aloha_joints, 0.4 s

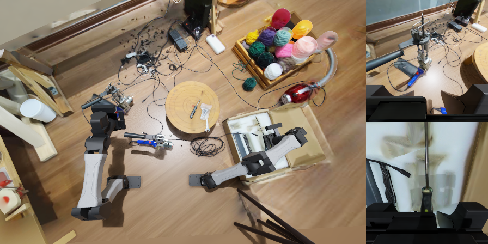R joints -62 133 128 -84 -2 -75, 176 -655 109, 3 1 -100, 24 -97 0, 55. L joints 0 72 70 -41 0 -1, 334 250 230, 74 0 -67, 1 -100 1, 73. Camera 107 -33 1079, 25 -8 -97, -2 -100 8
[0.000, 1.249, 1.230, -0.719, -0.003, -0.013, 0.99, -1.074, 2.314, 2.229, -1.473, -0.029, -1.315, 0.75]

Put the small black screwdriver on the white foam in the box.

[0.000, 1.249, 1.230, -0.719, -0.003, -0.013, 0.99, -0.979, 2.068, 2.123, -1.479, -0.038, -1.118, 0.76]
